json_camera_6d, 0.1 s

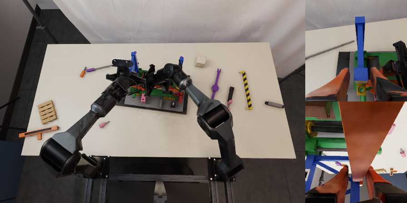R -56 -87 917, -62 16 77, -15 93 -32, 28. L -104 -125 832, 11 -42 90, 99 13 -6, 30. Camera 980, -3 -33 -94
{"right": {"position": [-0.056, -0.087, 0.917], "rotation": [0.768, 0.316, 0.557, -0.153, 0.935, -0.321], "gripper": 0.028}, "left": {"position": [-0.104, -0.125, 0.832], "rotation": [0.094, -0.898, -0.430, 0.990, 0.130, -0.055], "gripper": 0.030}}

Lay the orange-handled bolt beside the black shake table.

{"right": {"position": [-0.054, -0.088, 0.915], "rotation": [0.767, 0.318, 0.557, -0.151, 0.933, -0.326], "gripper": 0.028}, "left": {"position": [-0.103, -0.125, 0.830], "rotation": [0.087, -0.897, -0.433, 0.990, 0.126, -0.062], "gripper": 0.031}}
